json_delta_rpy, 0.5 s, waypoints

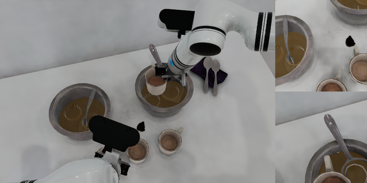R 462 -125 170, 32 2 -95, -21 -97 -9, 5. L 276 83 144, 36 -9 -93, -56 -81 -14, 24. Camera 118 62 801, 45 -13 -88, -27 -96 0

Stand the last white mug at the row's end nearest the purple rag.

{"right": {"position": {"x": -127.6, "y": -50.5, "z": 12.8}, "rotation": {"roll": 0.1, "pitch": 2.9, "yaw": 4.1}, "grip": 0.00}, "left": {"position": {"x": 124.7, "y": 39.2, "z": -19.6}, "rotation": {"roll": -9.0, "pitch": -5.2, "yaw": -1.7}, "grip": 0.39}}
